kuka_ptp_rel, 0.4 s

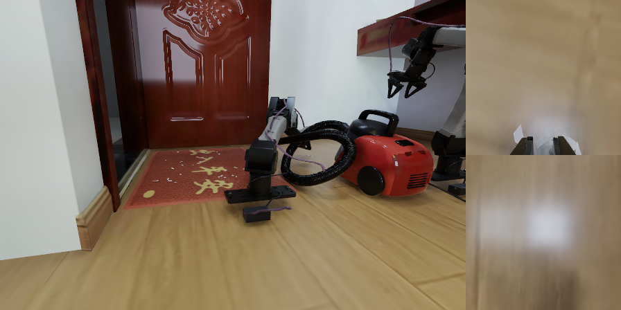R joints -12 74 91 -80 -6 -12, 271 -390 319, 47 1 -89, 2 -100 0, 90. L joints -35 161 142 -28 32 28, 497 -103 49, 16 -76 -62, -97 -24 4, 9. Camera -569 560 306, 95 -22 -24, -23 -97 0

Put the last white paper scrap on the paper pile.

L: PTP_REL {A1 -0.35, A2 0.44, A3 -0.52, A4 1.29, A5 -0.28, A6 -0.13}
L: GRIP(6.1)
